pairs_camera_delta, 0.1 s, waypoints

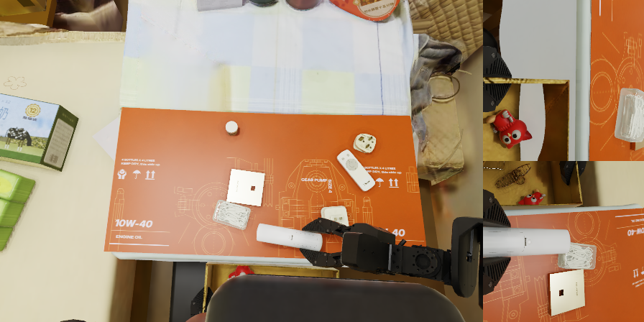R 143 169 667, -57 11 82, 18 -95 25, 36. L -88 333 782, 5 -53 85, 100 5 -3, 4. Camera 776, 0 -24 -97

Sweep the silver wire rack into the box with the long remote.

R: position x=+33 y=-46 z=+4 rotation rx=+1.4 ry=-0.1 rz=-3.1 grip=-36 | L: position x=+1 y=+0 z=+0 rotation rx=+0.0 ry=+0.2 rz=-0.2 grip=-4
